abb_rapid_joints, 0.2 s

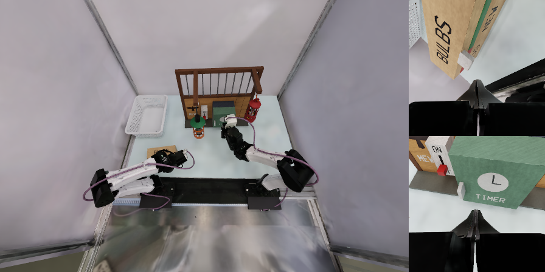R joints 44 79 35 30 29 7, 343 -87 178, 95 23 -21, 23 -97 -1, 0. L joints -57 55 36 -67 -35 6, 137 278 111, 51 27 -82, -71 -40 -58, 0. Camera -180 7 961, 50 2 -86, 1 -100 -2
T_ROB_R: MoveAbsJ [43.6,78.9,35.4,30.0,29.0,7.3], vmax, fine, tool0;
T_ROB_R: g_MoveTo 0.0;
T_ROB_L: MoveAbsJ [-57.5,55.4,35.8,-66.6,-35.2,5.8], vmax, fine, tool0;
T_ROB_L: g_MoveTo 0.0;

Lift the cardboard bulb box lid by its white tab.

T_ROB_L: MoveAbsJ [-54.9,56.3,32.5,-60.9,-34.9,9.1], vmax, fine, tool0;
